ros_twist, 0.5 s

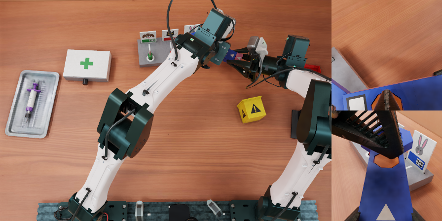R 464 -177 95, 40 88 -24, 91 -41 1, 36. L 491 -122 122, 52 -36 -77, -56 -83 0, 0. Camera 22 29 897, 32 1 -95, -1 -100 -1

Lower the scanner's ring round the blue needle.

right_twist: {linear: {x: 0.000, y: -0.003, z: 0.000}, angular: {x: 0.00, y: 0.00, z: 0.00}}
right_gripper: {position: 0.024}
left_twist: {linear: {x: 0.001, y: 0.000, z: -0.001}, angular: {x: -0.01, y: 0.00, z: 0.00}}
left_gripper: {position: 0.000}
